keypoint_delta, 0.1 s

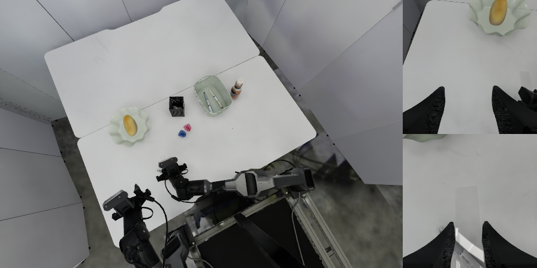R -147 863 55, -43 78 46, 87 23 43, 28. L -257 703 -56, -38 76 52, 81 0 59, 50. Camera 924, 2 97 24, 100 -2 0

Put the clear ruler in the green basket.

R501499500523505512473492488 L500500500496500498504500503
